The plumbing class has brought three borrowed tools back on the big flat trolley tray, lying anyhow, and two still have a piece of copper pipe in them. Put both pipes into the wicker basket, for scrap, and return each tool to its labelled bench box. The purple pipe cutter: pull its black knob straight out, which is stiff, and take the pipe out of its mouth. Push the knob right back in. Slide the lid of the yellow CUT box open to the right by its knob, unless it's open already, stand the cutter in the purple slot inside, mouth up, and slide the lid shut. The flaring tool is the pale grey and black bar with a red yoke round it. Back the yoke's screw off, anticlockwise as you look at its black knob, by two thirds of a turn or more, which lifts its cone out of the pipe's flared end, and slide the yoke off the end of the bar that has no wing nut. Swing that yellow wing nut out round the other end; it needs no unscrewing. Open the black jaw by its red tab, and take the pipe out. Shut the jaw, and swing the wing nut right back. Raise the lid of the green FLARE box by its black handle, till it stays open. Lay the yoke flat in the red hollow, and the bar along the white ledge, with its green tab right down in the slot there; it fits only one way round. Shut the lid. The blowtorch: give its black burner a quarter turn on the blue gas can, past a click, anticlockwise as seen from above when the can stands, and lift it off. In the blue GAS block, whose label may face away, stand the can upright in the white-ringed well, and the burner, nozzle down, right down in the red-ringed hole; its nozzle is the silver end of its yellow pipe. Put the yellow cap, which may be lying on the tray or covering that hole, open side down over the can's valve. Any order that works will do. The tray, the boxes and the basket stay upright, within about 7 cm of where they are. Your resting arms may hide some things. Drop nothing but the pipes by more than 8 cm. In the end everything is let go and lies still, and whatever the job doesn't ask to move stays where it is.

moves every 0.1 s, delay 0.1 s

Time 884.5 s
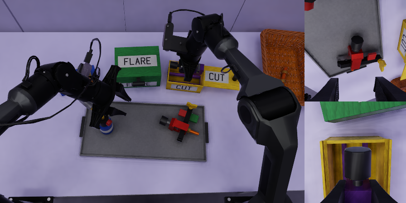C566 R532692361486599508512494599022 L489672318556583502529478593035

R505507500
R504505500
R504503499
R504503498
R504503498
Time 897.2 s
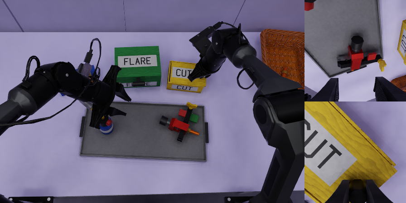C566 R549699359491599513578499563016 L489672318556583502529478593035

R492502502
R495501502
R496499502
R496499502
R496499502
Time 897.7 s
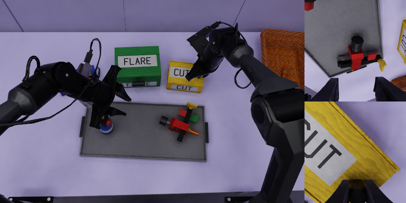C566 R548699359491599512578499563016 L489672318556583502529478593035

R496499502
R496499502
R497499501
R498499501
hold
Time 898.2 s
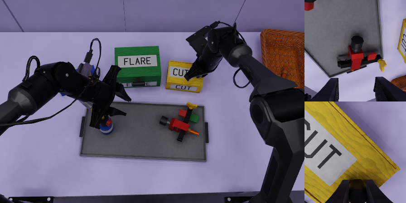C566 R547699360491599512578499562016 L489672318556583502529478593035

hold
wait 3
R501500500500500500538
R501500500500500500538
R501499500500500500529
R503499501500500500510
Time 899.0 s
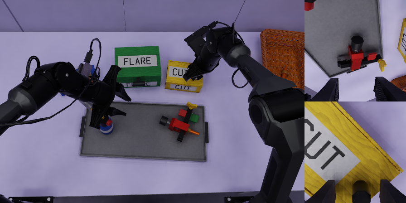C566 R546699359491599512578499563048 L489672318556583502529478593035

R503500501
R504500501
R503500500
hold
R503486498501501501500 L490485502505496498500
R504473496 L480470505510493496500
R501468493507502504500 L475462507512491495500
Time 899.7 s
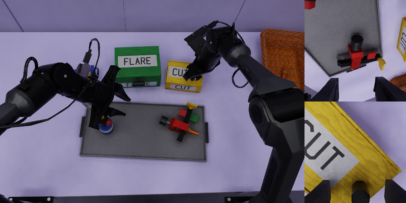C566 R546698360491599513578499563053 L487670318557582505528475593035

R497468491511503506500 L473461509513491495500
R495477491511504507500 L477469508510492497500
R487481491513504509500 L477470508510492497500
R481482488515503510500 L476468508511492497500
R480484487514502510500 L478471507510493497500
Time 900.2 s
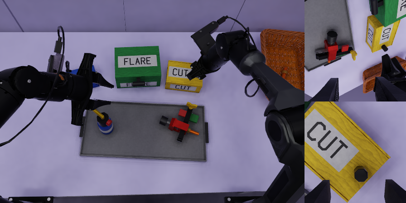C566 R546688357485595528579495560053 L478654320561576524515459590035

R472484484514500511500 L478470507510493497500
R466486480514499512500 L477468507511492497500
R467488480513499511500 L479470506510493497500
R465490479512498510500 L486480505506496498500
R464491478511497510500 L493490504503498499500
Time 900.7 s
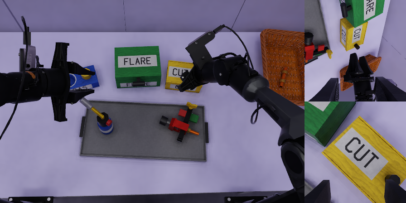C566 R535683350473586544579493561053 L469643322560569540504447585035

R462492475511496511500 L498495503
R473493483507498509500 L500495501
R473494483507497508500 L500495501
R469495480507496509500 L500495501
R463496475508495510500 L500496501
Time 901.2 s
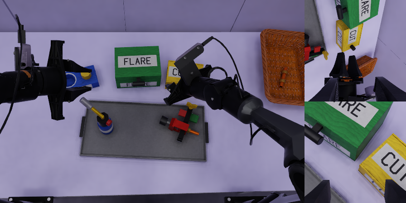C566 R523682342462577552576493565053 L468641323560568542503446584035

R473496482505496507500 L500497501
R474496482505496507500
R470497479506495508500
R465498475507494509500
R475497482505496507500
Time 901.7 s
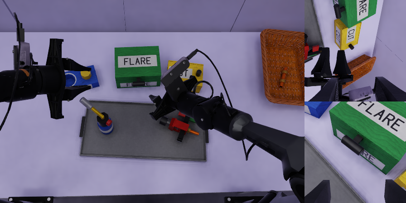C566 R510682333451568554571494571053 L468640323560568542503445584035

R475498482504496507500
R471501479504495507500
R465504474505493508500
R475504481503496505500
R476504482503496506500
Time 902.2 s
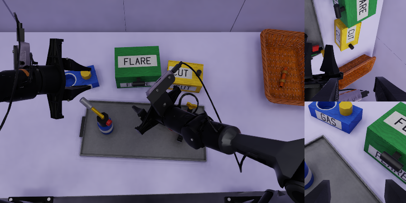C566 R498681325440559554565496576053 L468640323560568542503445584035

R472504479504495506500
R469505476504495507500
R477504481503496506500
R481503485503498506500
R484503487502499506500
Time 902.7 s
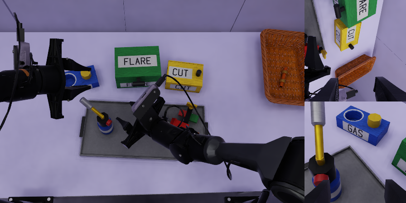C566 R487682317432551553559496580053 L468640323560568542503445584035

R484503487502499505500
R487503488502499504500
R490503490501499504500
R492503492501500503500
R494503493500500503500
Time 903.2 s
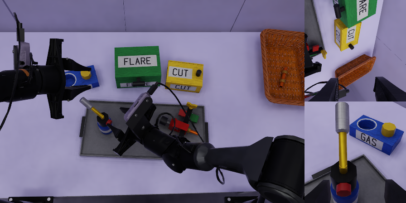C566 R481683313428545552557496582053 L468640323560567542503445584035

R494503493501500502500
R494502493501500502500
R494502493501500502500
R497501496
R499501498
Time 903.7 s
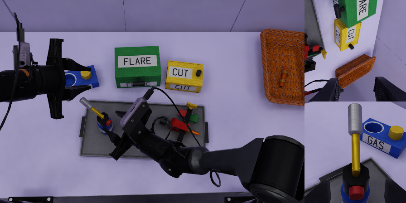C566 R478684311426543552556496583053 L468640323560567542503445584035

hold
hold
hold
hold
hold
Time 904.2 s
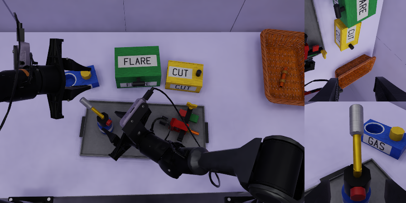C566 R478683310426542552556496583053 L468640323560567542503445584035

hold
hold
hold
hold
hold
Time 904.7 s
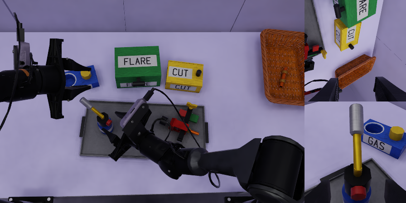C566 R478684310426542553557496582053 L468640323560567542503445584035

hold
R494506504497499497500
R489511508495499494500
R491510508495499495500
R492510509495499494500
R492511510495499494500
R490510509495499493500
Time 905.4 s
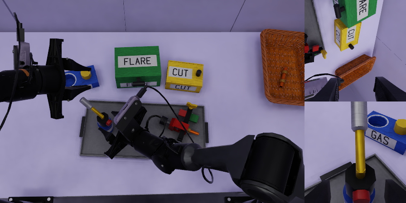C566 R474687312428548550556498583053 L468640323560567542503445584035

R494507507497499495500
R495506506497499495500
R497506507497500496500
R496506507497500496500
R496506507496500496500
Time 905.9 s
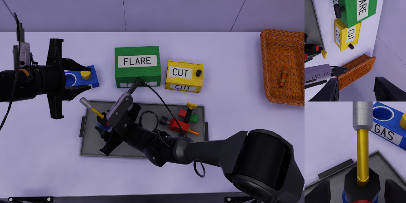C566 R471690314430555546554497584053 L468640323560567542503445584035

R495506507496500496500
R496505507497500497500
R498503505498500498500
R500501504
R500499503
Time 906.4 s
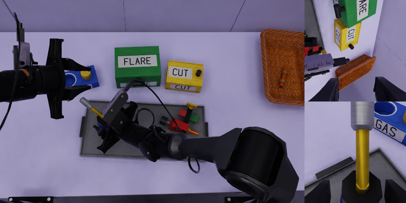C566 R470693315432559545553497585053 L468640323560567542503445584035

R500499504
R500499503
R500499503
R501499502
hold
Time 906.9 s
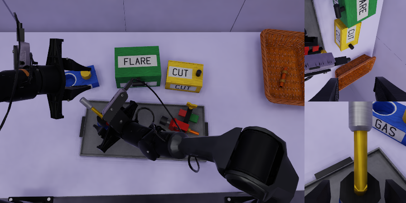C566 R470693316433559544553498584053 L468640323560567542503445584035

hold
hold
hold
R500499501500500500460 L500500500500500500528
R500499501500500500460 L500501500500500500528
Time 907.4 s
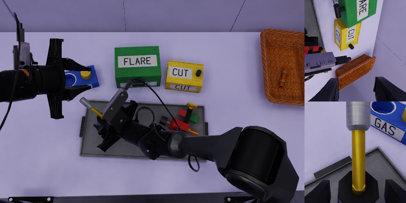C566 R470693316433560544554498584046 L468640323560567542503445584042

R500499500500500500461 L500501500500500500515
R500499500500500500466
R500499500500500500466
R500499500500500500466
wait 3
R500491500 L486505498500496499500
R500483500 L472510497500491498500
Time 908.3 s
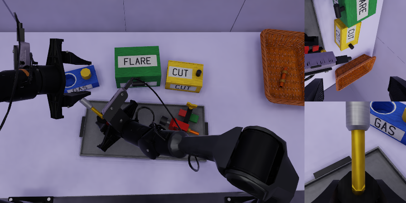C566 R470693316433560544553498585034 L468641323560567542502445584063

R500476500 L462513496500488498500
R498478501 L472507497501492498500
R496478504502505506490 L473508497500491498500
R495480506502509510490 L469512496499489498500
R495481507501512511490 L464517494498487497500
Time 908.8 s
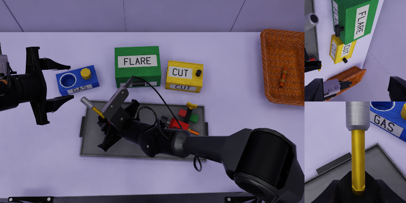C566 R472690315435563543555500583034 L455646322556567550489447584063

R495482506502509510490 L475512495499491498500
R496485507502510509490 L479516496497492497500
R497486508502511510490 L478522496495492496500
R497487509502513511490 L473529495494490495500
R497490508502510508490 L482521495495494496500
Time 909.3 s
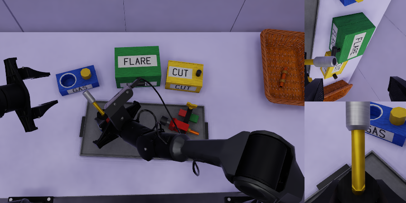C566 R471687317436558550566508575034 L442654321550567555473451583063

R497492509502510508490 L493526497493497494500
R498494510501512509490 L499534498489500492500
R497492511501513510490 L501539498488501491500
R496491512501514511490 L509539499487504490500
R495489514501515512490 L518538500486507490500
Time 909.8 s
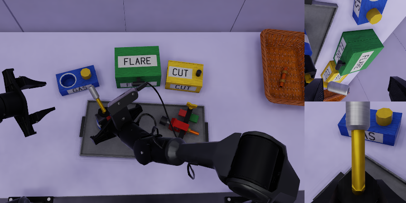C566 R471688319439554558575515564034 L438666321553569550465464586063

R495489513502513512490 L519532500488508491500
R496488513502514512490 L525530499489510492500
R496488512502514511490 L529529499489512493500
R496488511502513511490 L531527499490512493500
R497488508502509508490 L528521501492511495500
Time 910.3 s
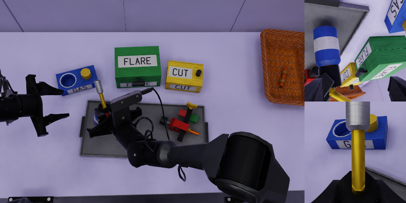C566 R470689323445549567583526549034 L446681322564569532472483594063

R497488506503505506490 L524515501495509496500
R497488504504503504490 L520511501496508497500
R496489504504502503490 L517508501497507497500
R496489503504502503490 L514507501497505497500
R496489503504501503490 L513505500498505498500
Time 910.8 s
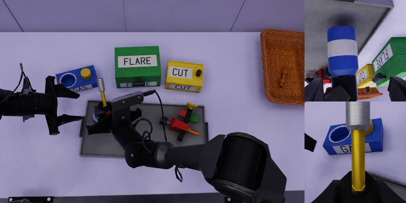C566 R470688324447548570585529544034 L454687323570569520481491598063

R497490503504501502490 L512504499498504498500
R499494502 L511504499498504498500
R499496501 L511504499498504498500
L510503499498504498500
L508501499499503498500
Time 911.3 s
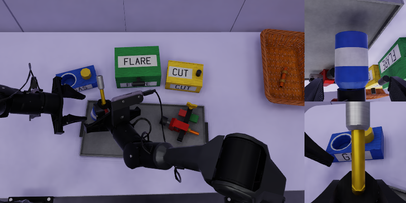C566 R470686325447545572585530544034 L457690323572568516485493599063

L506500499499503498500
L505499498
L505498498
L505498498
L504498497
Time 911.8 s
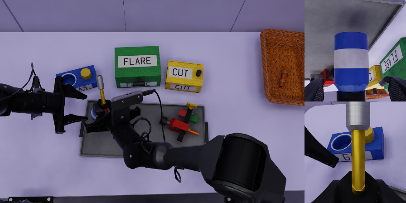C566 R470686325447544572585530544034 L458691324572568515486494599063

L503499497
L502499498
hold
hold
hold
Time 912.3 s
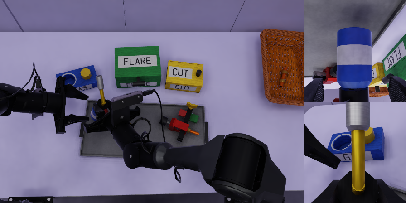C566 R470686325447544572585530544034 L459690323573567513488494599063

hold
L507506501500500499500
L513511502501501497500
L515513503502501496500
L509511503
L507510502501500499500
L506510501501500499500
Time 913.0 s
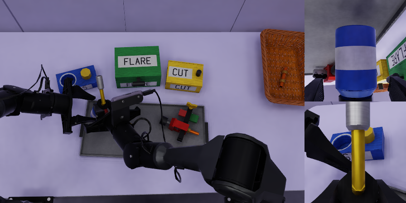C566 R470686325447544572585530544034 L463693324577563512490494599063

L506510501
L505509501501500499500
L505509501
L505509500500500499500
L505508500
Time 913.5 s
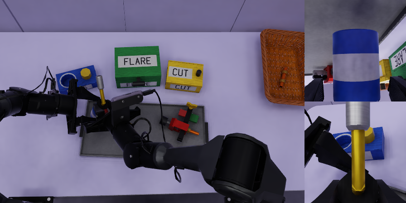C566 R470686325447544572585530544034 L466696324578561511491493599063

L503506500
L501504500
L499503500
L498503500
L498503500
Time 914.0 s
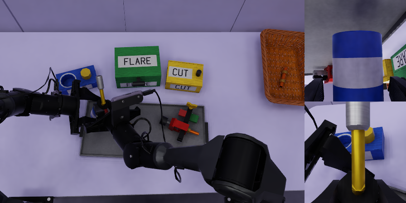C566 R470686325447544572585530544034 L468697324579560511492493599063

L499503500
L499502499
hold
hold
hold
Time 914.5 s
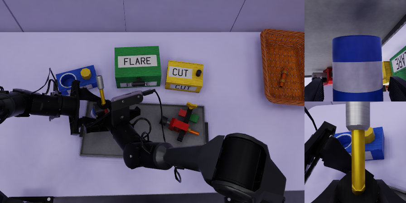C566 R470686325447544572585530544034 L468698324579561511491493599063

hold
hold
L500500500500500499460
L500500500500500499460
L500500500500500499460
L500500500500500499460
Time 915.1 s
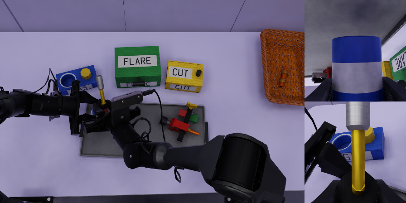C566 R470686325447544572585530544034 L468698324579561512491493599044

L500500500500500499460
L500500500500500500460
hold
hold
R499500499503493500490 L500500500500501500490
R499500499506485499490 L499500500499503500490
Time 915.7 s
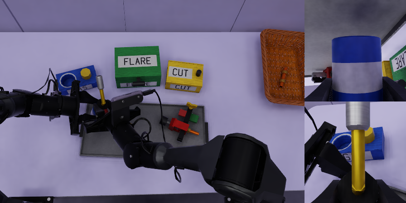C566 R470686325446544572584529545034 L468698325579560512491493599044

R499500499507480499490 L500500500499504500490
R499499498508478499490 L500498500500505500490
R499498498508478499490 L500498501500505501490
R500498498508478499490 L500498501500505501490
R500498499508479500490 L500497501500506500490
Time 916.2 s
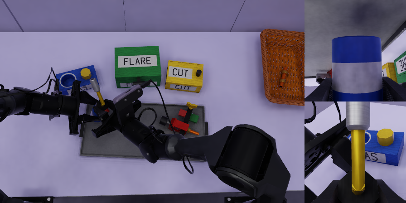C566 R469687324429539558569522569034 L467699324579561507495494600044

R501498499509479500490 L500497502500506500490
R500498499509479500490 L500497502500506500490
R500499499509478500490 L499498501500505501490
R500500499509478500490 L499499501500505501490
R500500499508479500490 L499499502500505501490
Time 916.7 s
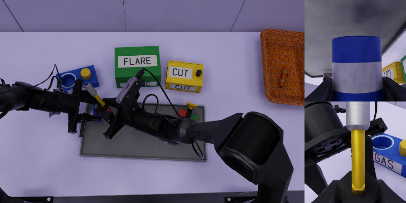C566 R469687323414534537543511589034 L468698324579561501502496600044

R500499500508479500490 L499499502500505501490
R500499500508479500490 L499498502500505501490
R500500500508479500490 L499499502500505502490
R500500500508479500490 L498499502501505502490
R500500500507479500490 L498499502501505501490
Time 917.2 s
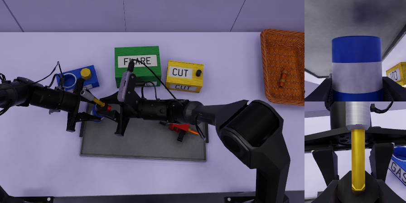C566 R469687323406533513513498599034 L467699324578562496508497600044

R501500499507479500490 L498499502500505501490
R502498499507480500490 L498500502500505501490
R502498499507480499490 L498501502500505501490
R503495500504487500490 L497504503500504501490
R504493501500495501490 L496506503
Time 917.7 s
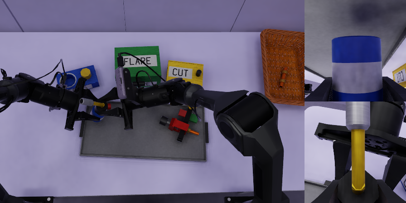C566 R469686322407534488481485597034 L467700324578562491514497599044

R504494502 L496505503
R504496504497503500490 L497503504
R503497504498504500490 L498500504
R503499504498503500490 L499498504503501501490
R503502504498503500490 L499496504503501501490
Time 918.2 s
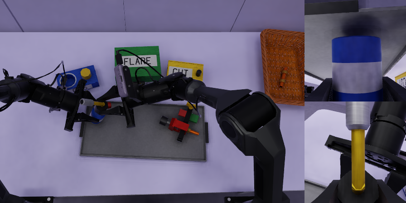C566 R469683321407533484477484596034 L466702324577562489515500599044

R503503505497504500490 L499496504503501500490
R503503505497503500490 L499496504
R503503505498503500490 L499496504
R502502504498503500490 L499496504
R501502503498503500490 L499497503
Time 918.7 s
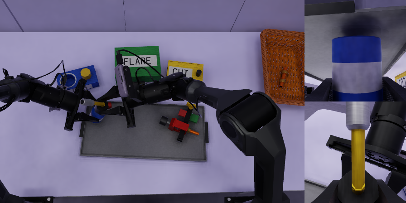C566 R470683321407533484478484596034 L466702324577563489515498599044

R501501503 L500497501
R500500503 L500498500
R500500503 L500498500
hold
hold
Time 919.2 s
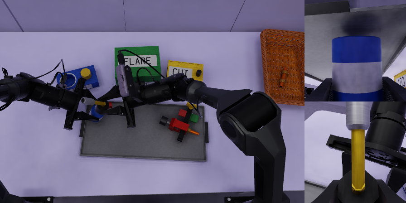C566 R470684322407533485479486597034 L466702325577563490516497599044

hold
hold
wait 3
R505488499505500499490 L496501502500496499490
R510476499510501499490 L491502505500492498490
R511474499515501498490 L485492512500487496490
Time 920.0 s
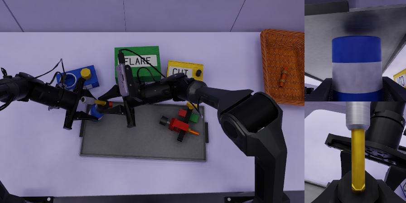C566 R470682322407534487481484597034 L465702325577563491515497599044

R511481499519501496490 L481481518500484494490
R509491499517500495490 L483478518500485495490
R508497499517500494490 L483475520499486494490
R507498499517499494490 L482474522499486494490
R506498498517499494490 L482472524499487494490
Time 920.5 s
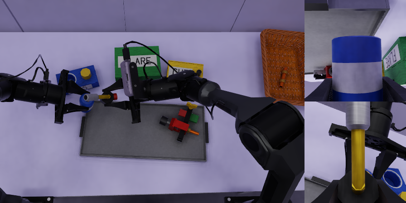C566 R475674324408538499484464592034 L457695332581558506497494600044

R505498497517498493490 L480472528500486494490
R505499497518498493490 L479473530500486494490
R504500498517498493490 L479475529499486494490
R505501499518498492490 L478478531499485493490
R505501500519498491490 L476481534500483492490
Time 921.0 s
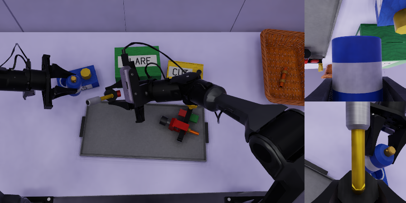C566 R477672326411545508480446582034 L448685342582553520480495598044

R505501499516498492490 L480486530500485493490
R505502500518498490490 L481502529500483492490
R506503501520498489490 L481517529499481491490
R506503502522497488490 L485533524499482492490
R507504502522497487490 L490544516499484494490
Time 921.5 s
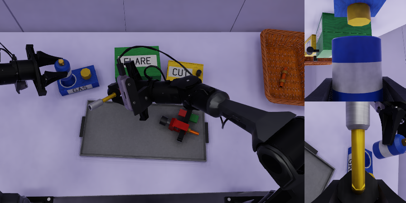C566 R480672328416551520473430566034 L440682353581544538459496591044

R505503501516497490490 L494538509499489497490
R505503502517497489490 L497524505499493499490
R505504503518497487490 L498512504498496499490
R506505503521496485490 L499507502498497499490
R507506504522496484490 L499506501498497499490
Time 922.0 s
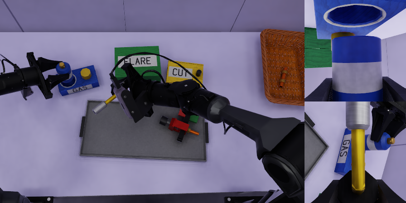C566 R482672330424557531461421547034 L438692356578542547450497586044

R507506504522495483490 L499506501498497499490
R507506505521496482490 L499506501498498499490
R507505505520496483490 L500506500
R507505506520495482490 L500504500
R507506506520495481490 L500502500
